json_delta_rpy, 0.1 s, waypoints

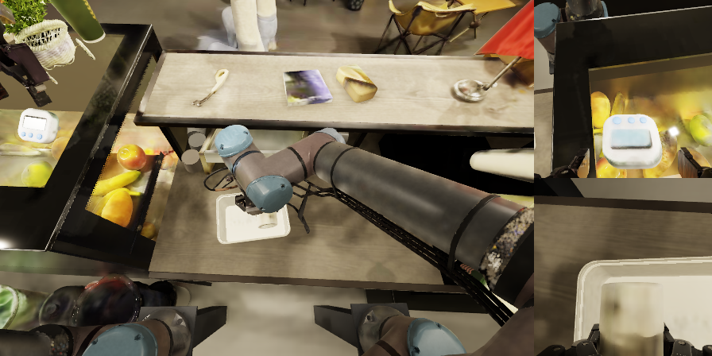R 342 20 83, -15 -22 -96, -12 97 -20, 58. L 447 488 432, -34 7 -94, 21 98 0, 88. Camera 109 21 747, 46 -1 -89, -1 -100 0

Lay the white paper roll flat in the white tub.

{"right": {"position": {"x": 1.9, "y": -6.0, "z": -42.0}, "rotation": {"roll": -0.5, "pitch": -0.4, "yaw": -0.1}, "grip": 0.27}, "left": {"position": {"x": 0.0, "y": -0.2, "z": -0.3}, "rotation": {"roll": 0.1, "pitch": 0.0, "yaw": 0.1}}}
